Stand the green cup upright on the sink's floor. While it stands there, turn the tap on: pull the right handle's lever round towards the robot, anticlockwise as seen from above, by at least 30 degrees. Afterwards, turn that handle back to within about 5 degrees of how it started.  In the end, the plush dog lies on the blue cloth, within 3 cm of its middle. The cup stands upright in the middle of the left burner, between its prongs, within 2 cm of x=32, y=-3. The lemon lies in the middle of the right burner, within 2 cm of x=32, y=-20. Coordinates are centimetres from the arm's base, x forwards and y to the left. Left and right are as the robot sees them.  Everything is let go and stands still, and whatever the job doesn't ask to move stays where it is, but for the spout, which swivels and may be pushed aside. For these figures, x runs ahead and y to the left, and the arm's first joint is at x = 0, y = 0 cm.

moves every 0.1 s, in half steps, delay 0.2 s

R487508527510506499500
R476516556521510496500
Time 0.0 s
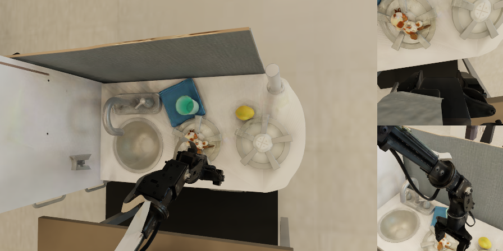C572 R459648231503599483401505515056

R478514545515506497500
R474514548515504497500
R471518562523510497500
R471516553518506497500
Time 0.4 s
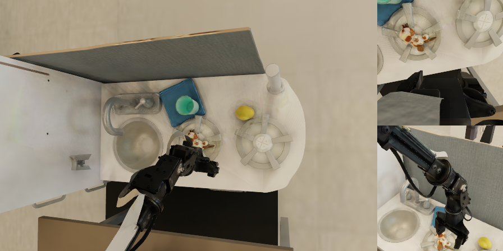C572 R455650238504600494403505523056

R470518554517506494500
R470520566523508493500
R474514552517500494500
R474514548516500493500
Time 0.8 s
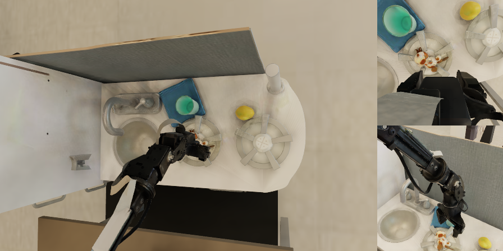C572 R449653249506599508406503534056

R474516556520506493500
R470516554519504495500
R482510531509498496500
R485508529508498498500
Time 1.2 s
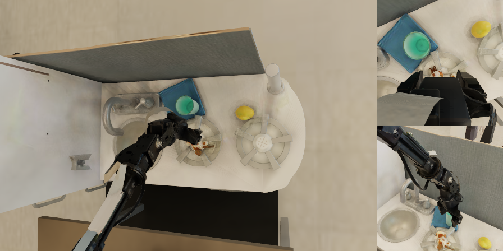C572 R444656258510598519408502540056

R488506532511502497500
R484508530511500497500
R487506527509498496500
R489506523506498497500
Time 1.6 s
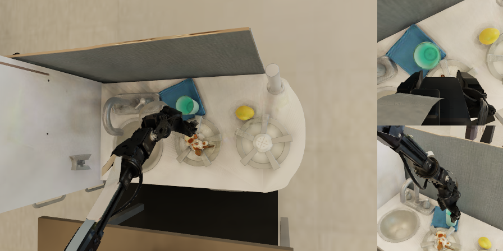C572 R442658262511597524409500542056

R490504522506498497500
R490504522508500498500
R490502522508498498500
R491504520506498497500
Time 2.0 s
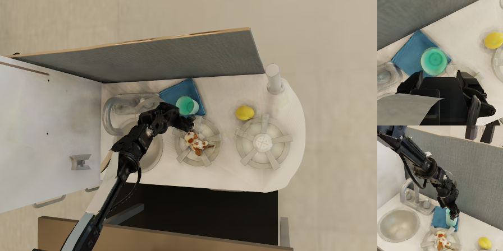C572 R440659265513595527410499544056

R494502515
R496500511
R498498511
R499500509
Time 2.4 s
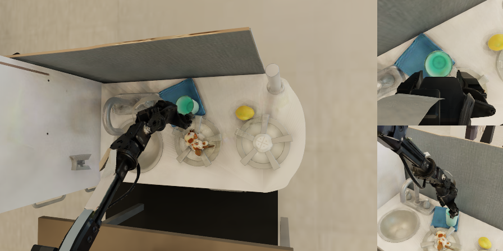C572 R439659266513595528411499545056

R497500510
R499500509
R499498506
R498498503
hold
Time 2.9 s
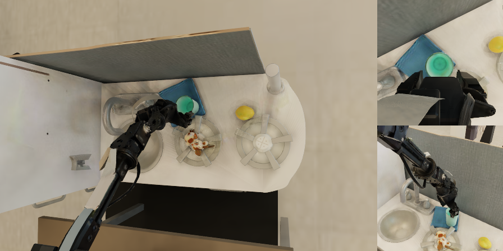C572 R439659267514595529410499544056

hold
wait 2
R507516504
R513528510500502500500
R511524504
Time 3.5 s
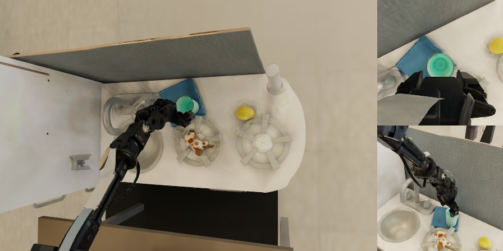C572 R439659268513594531410499543056

R508522502
R508522507
R509524505
R507516500
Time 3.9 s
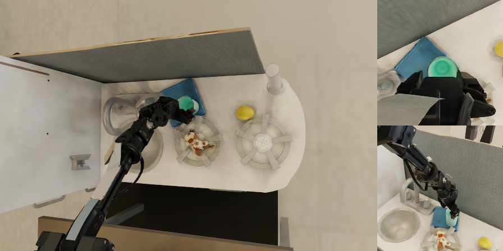C572 R439664270513594530409499542056

R509512501
R510512503
R510516503
R508516502
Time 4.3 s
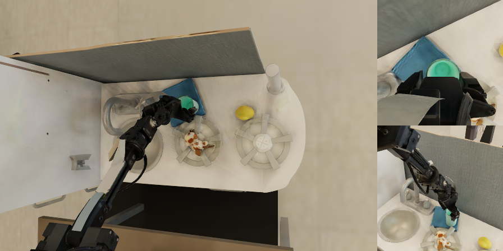C572 R439667271513594530409499542056

R508516502
R508510502
R509504501500502500460
R507500500500502500460
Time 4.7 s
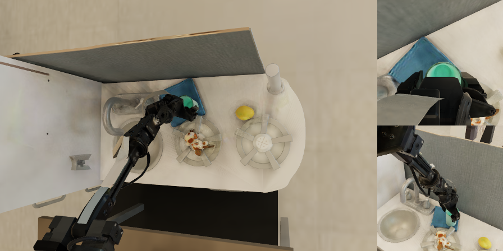C572 R439670271513594530409499542056

R508502498500502500460
R507500500500502500460
R507500500500502500460
R505500499
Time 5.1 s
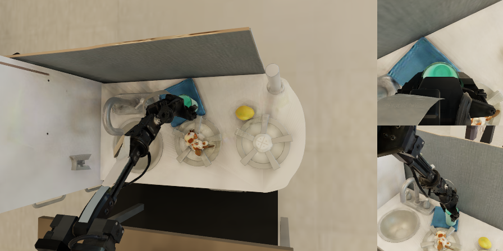C572 R440670271513594530409499542047

R504500500
hold
hold
hold
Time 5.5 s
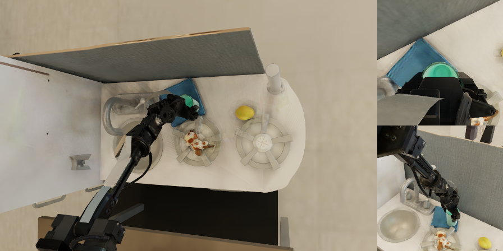C572 R440670271514594530410499543047

R499480495497502501490
R500460488495504501490
R479458473500498500490
R456456465507496500490
R459476467
R453486465502492501490
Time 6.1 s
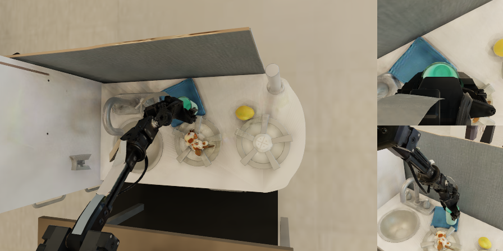C572 R440664267515595529411500546047

R451492453
R447496444
R443496443
R443496443
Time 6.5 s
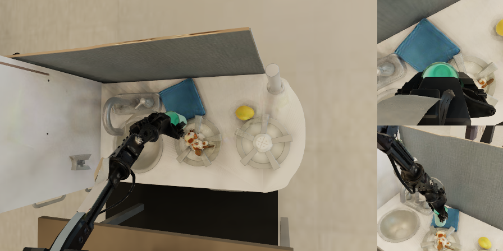C572 R432663258514594530411499545047

R445494444
R441496447
R437496449498496499490
R440496453498494496490
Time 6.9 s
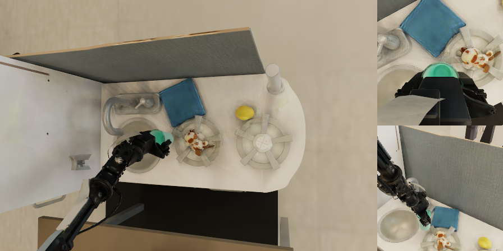C572 R422663247515594530411500546047

R433498468499496497490
R426504480
R423508485499498502490
R432528497
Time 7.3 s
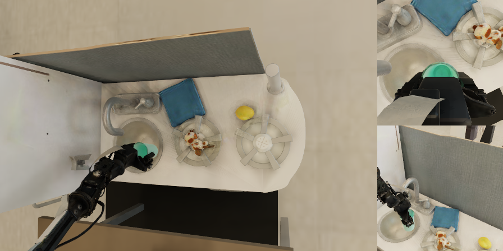C572 R410663241515594530410501543047

R446548505499496502490
R458552508500492500490
R473534503
R486530504
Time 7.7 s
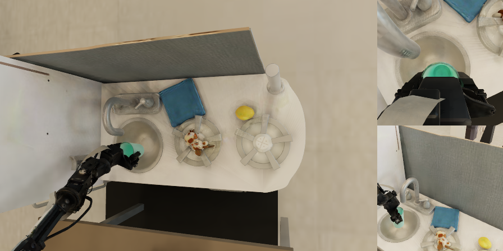C572 R400670242514594529410500545047

R494532506
R498534503499500502490
R498526503
R497520505
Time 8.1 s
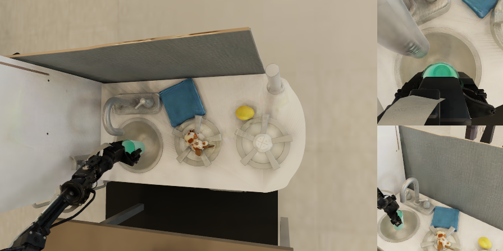C572 R398676243514595530410499543047

R498518503
R498516503
R500514504
R500514504
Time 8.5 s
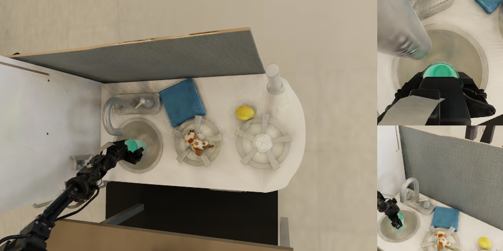C572 R398680243513595530409500542047

R501514503
R499508502
hold
hold
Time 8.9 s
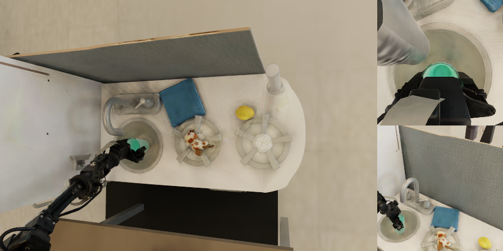C572 R398682244513595530410500543047

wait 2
R495508501
R493516500
R491516499
R492512498
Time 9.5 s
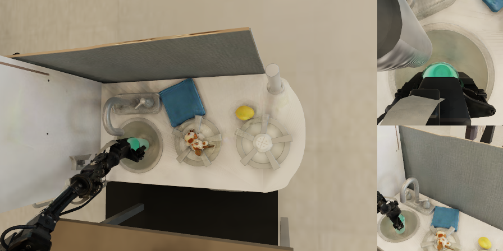C572 R397683244513595530410499543047

R494512499
R497514498
R497516498
R498512496
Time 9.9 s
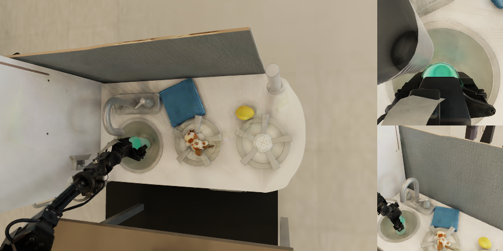C572 R397686245513595530410499544047

R497506498
R497504498
R497504498
R498502496
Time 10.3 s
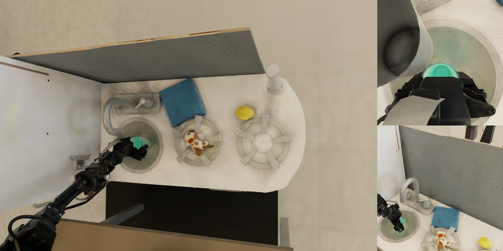C572 R397687245513594530410499544047

R499504495
R499504497
R499502497498498499514
R499502497498498499510
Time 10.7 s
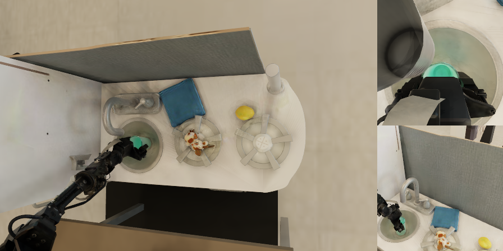C572 R397687245513594530410499544047

R500502500498500499508
hold
R498496503
R499496502
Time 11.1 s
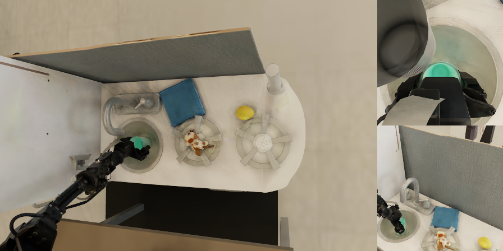C572 R397688245514595530409500542055

R497458489
R497422477501504498500
R510414483498506508494
R525422494493506519494
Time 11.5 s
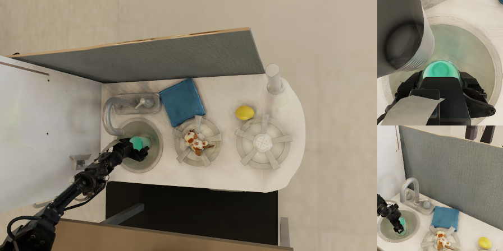C572 R397682243514595529410500543055

R550446502490510524487
R570462516488516528490
R560480512490516517494
R557478525491518520489
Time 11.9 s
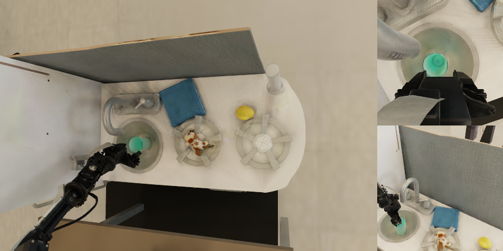C572 R402671241499598520411490545041

R557474529484514528490
R554480539491516532490
R545488550500516535494
R527490553502514536492
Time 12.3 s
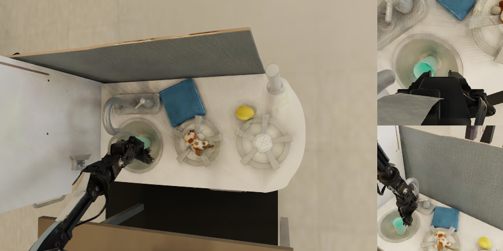C572 R412667246482598513418478552028

R516490563505514535495
R502500559506512534500
R492504549504510528500
R491508534501508522500
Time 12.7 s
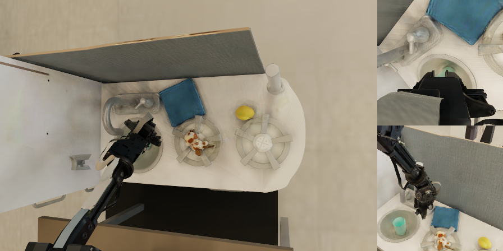C572 R413664259459589520431456557021

R489506526503506518500
R491506520503504515500
R491506516500504512500
R495506513499504509500
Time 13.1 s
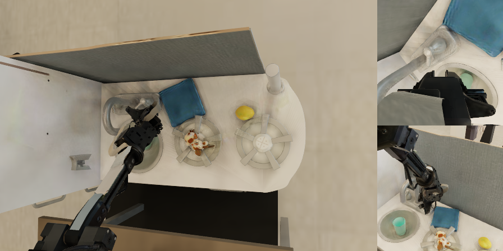C572 R410665265449583523439446558021

R493506512501502510500
R494504510501502510500
R494506510499502509500
R496504511499502509500
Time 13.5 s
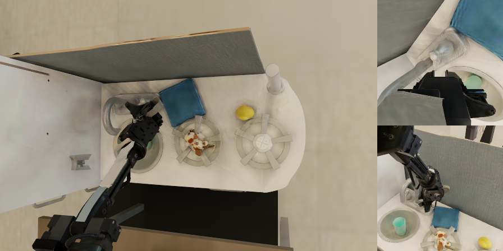C572 R408665267444579525444442559021

R499502506501502505500
hold
hold
hold
